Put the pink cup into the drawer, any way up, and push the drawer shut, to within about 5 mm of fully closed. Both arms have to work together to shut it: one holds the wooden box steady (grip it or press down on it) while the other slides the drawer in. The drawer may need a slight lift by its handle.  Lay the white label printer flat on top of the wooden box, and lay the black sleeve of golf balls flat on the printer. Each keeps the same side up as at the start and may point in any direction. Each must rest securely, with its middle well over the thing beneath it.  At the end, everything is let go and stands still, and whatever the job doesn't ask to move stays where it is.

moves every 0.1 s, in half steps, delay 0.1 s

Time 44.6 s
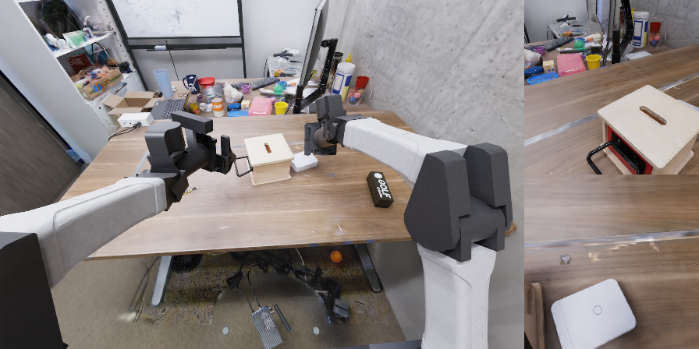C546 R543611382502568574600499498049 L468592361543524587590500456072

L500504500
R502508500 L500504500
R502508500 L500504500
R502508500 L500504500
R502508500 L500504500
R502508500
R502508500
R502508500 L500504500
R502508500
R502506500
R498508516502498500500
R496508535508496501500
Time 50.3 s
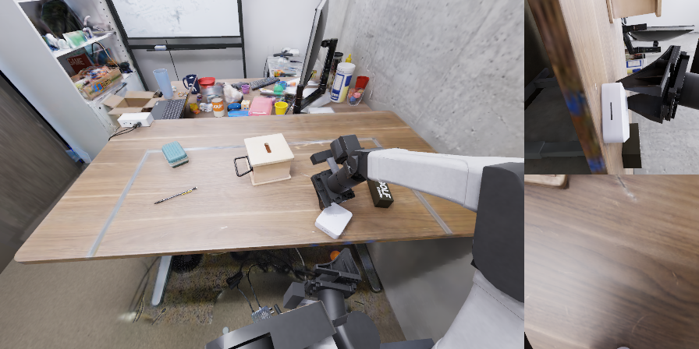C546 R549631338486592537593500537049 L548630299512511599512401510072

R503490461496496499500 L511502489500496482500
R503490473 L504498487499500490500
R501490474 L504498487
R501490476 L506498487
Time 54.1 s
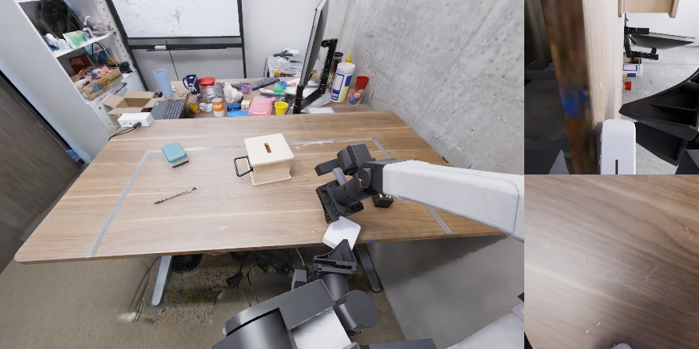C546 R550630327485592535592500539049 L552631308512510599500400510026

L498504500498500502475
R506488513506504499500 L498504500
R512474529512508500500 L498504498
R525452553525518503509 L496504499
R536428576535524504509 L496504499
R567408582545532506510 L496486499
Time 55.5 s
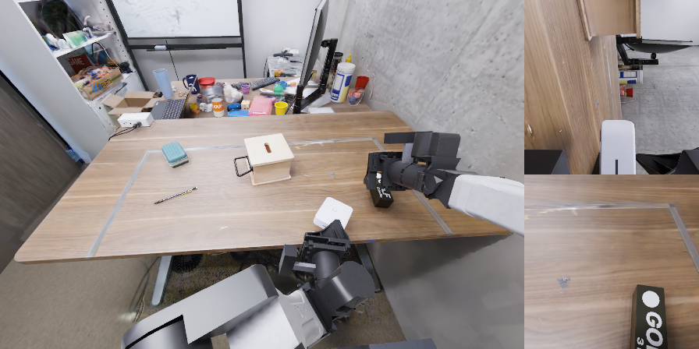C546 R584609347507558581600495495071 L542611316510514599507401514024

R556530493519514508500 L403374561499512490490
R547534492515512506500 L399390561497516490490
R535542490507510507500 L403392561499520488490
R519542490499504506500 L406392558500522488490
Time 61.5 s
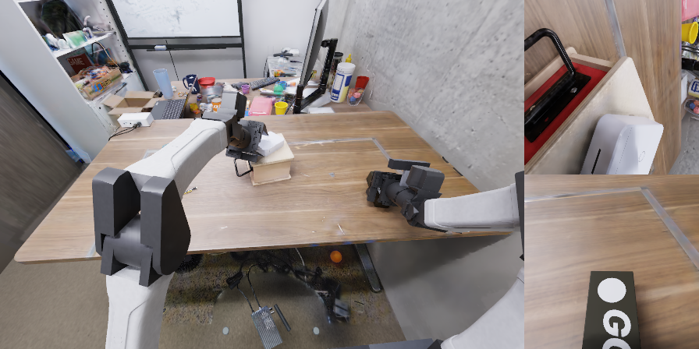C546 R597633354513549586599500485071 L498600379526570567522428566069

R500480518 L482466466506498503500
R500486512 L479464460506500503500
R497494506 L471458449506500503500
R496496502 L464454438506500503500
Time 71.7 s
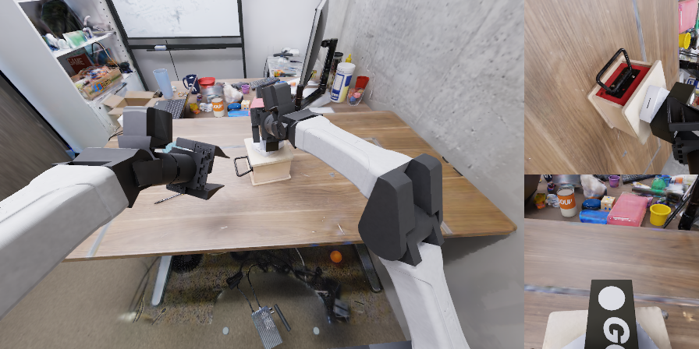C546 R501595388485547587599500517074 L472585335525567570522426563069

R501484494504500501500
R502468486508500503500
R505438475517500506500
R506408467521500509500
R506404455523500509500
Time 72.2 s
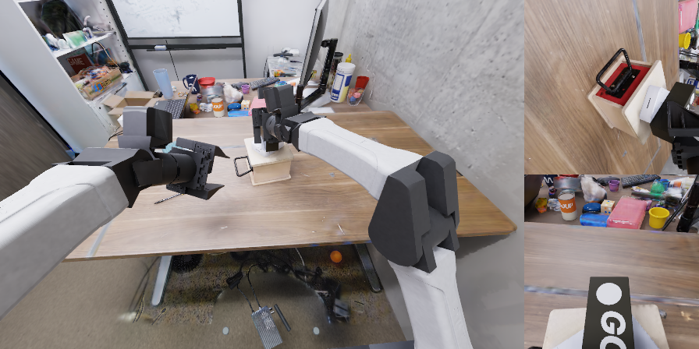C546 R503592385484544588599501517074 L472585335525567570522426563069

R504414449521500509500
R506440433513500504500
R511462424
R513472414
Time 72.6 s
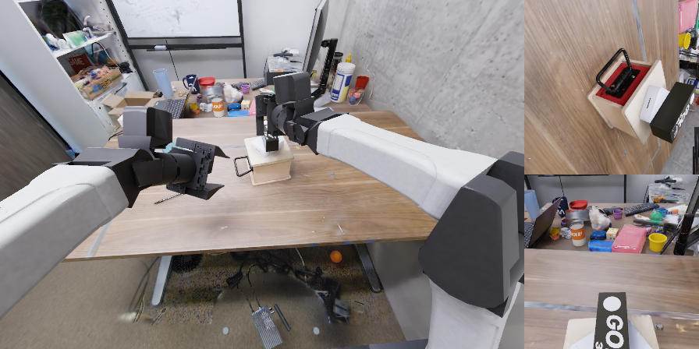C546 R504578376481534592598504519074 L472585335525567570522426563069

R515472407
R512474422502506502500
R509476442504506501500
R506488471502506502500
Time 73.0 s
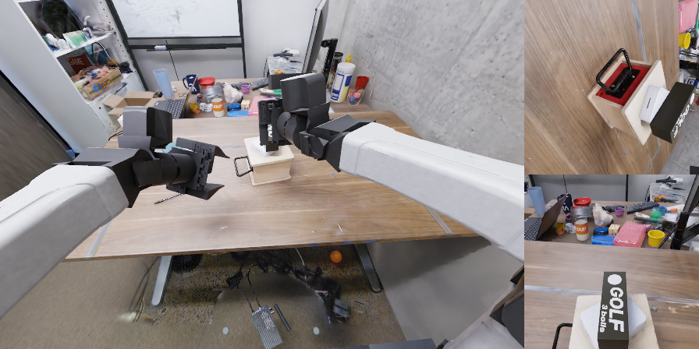C546 R506574361480534592598503520074 L472585335525567570522426563069

R505502491500506502500
R502508500498506502500
R500508502
R500506502
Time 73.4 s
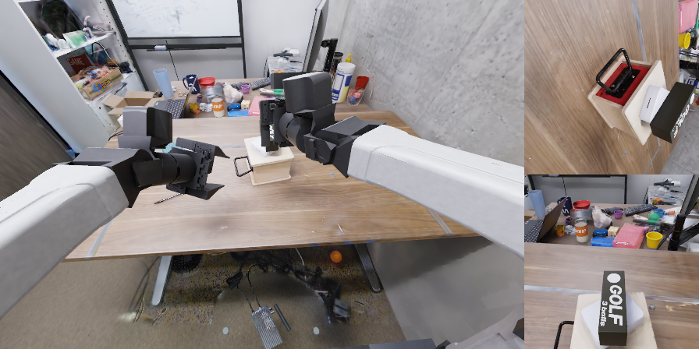C546 R507573358481533592598503519074 L472585335525567570522426563069

R500506502
R498506502
R498506502
R496506500
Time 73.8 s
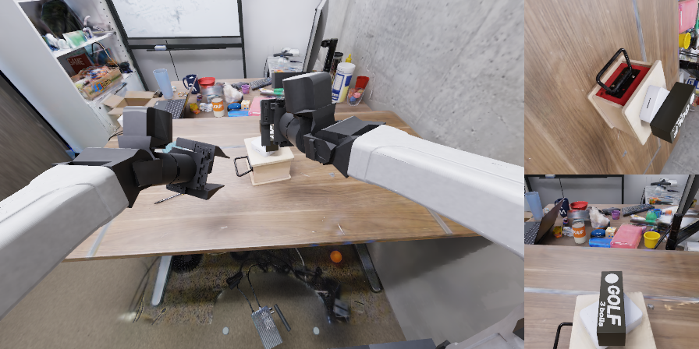C546 R507572358482533593598504517074 L472585335525567570522426563069

R496506500
R496506502
R498506502
R498506502
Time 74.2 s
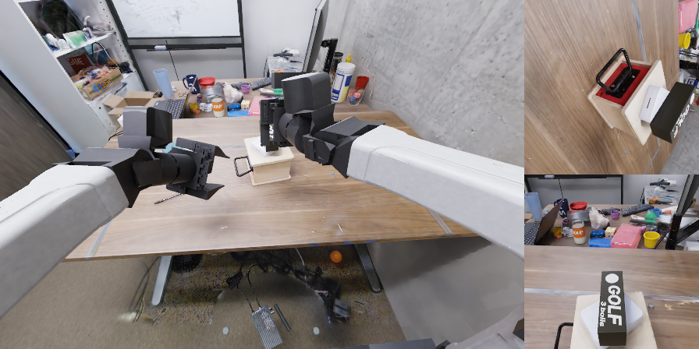C546 R507573358483533593598504517074 L472585335525567570522426563069

R498506502
R498506502
R498506502
R498506502
R498506502
R498506502
R500504502
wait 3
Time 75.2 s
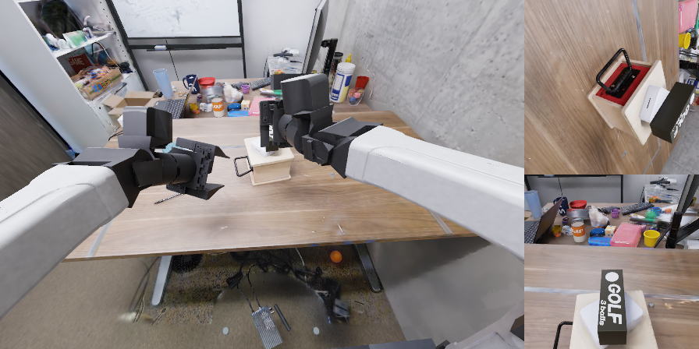C546 R507573358483533593598504517074 L472585335525567570522426563069

hold
hold
hold
hold
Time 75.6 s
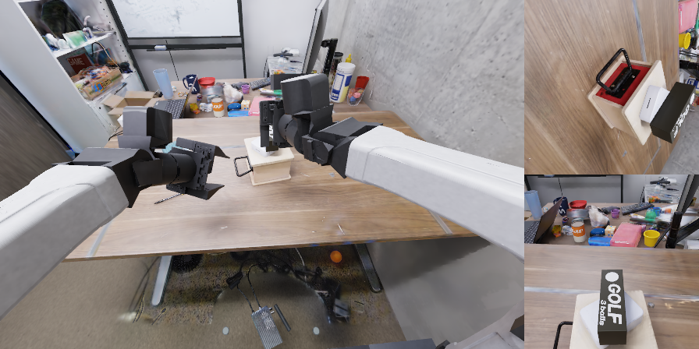C546 R507573358483533593598504517074 L472585335525567570522426563069

done
